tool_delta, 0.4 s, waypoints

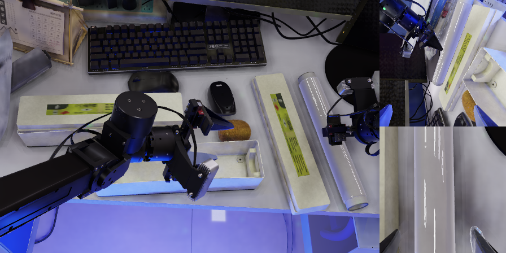R 393 779 450, -16 88 44, 98 8 19, 64. L 105 672 354, 92 33 24, -24 91 -35, 76. Camera 848, 7 87 49, 100 -8 0

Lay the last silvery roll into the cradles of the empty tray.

R489499543502502499499 L500500500500500500499
